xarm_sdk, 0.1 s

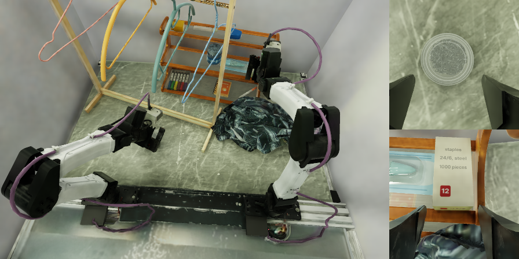R 517 -257 197, 90 -10 -42, -11 -99 1, 68. L 237 188 54, 56 -27 -79, -44 -90 0, 87. Camera -181 -15 841, 52 2 -85, 6 -100 1
right.set_servo_cartesian([517.3, -257.5, 197.3, 178.4, -65.2, -4.8])
right.set_gripper_position(662)
left.set_servo_cartesian([236.5, 187.6, 53.8, 179.7, -38.3, -25.7])
left.set_gripper_position(850)

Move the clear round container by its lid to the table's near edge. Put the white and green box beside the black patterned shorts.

right.set_servo_cartesian([542.5, -258.6, 205.0, 179.5, -67.4, -5.9])
left.set_servo_cartesian([260.3, 175.2, 38.6, 179.7, -40.7, -25.8])
left.set_gripper_position(781)
